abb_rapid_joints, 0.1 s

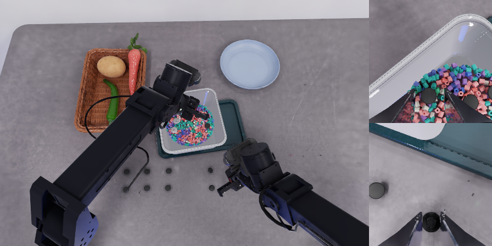R joints 26 91 45 -12 -1 -3, 325 -138 37, 45 25 -86, 49 -87 0, 15. L joints -31 135 119 -40 0 1, 503 -10 98, 47 -30 -83, -53 -85 0, 24. Camera 143 4 774, 40 -1 -92, -4 -100 0
T_ROB_R: MoveAbsJ [26.0,91.3,45.3,-11.9,-0.9,-2.7], vmax, fine, tool0;
T_ROB_R: g_MoveTo 15.0;
T_ROB_L: MoveAbsJ [-30.7,134.5,119.0,-39.9,-0.3,0.5], vmax, fine, tool0;
T_ROB_L: g_MoveTo 24.2;

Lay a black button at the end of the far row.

T_ROB_R: MoveAbsJ [26.0,90.9,45.0,-11.6,-0.9,-2.7], vmax, fine, tool0;
T_ROB_R: g_MoveTo 0.0;
T_ROB_L: MoveAbsJ [-30.6,134.9,119.4,-40.0,-0.3,0.2], vmax, fine, tool0;
T_ROB_L: g_MoveTo 23.2;
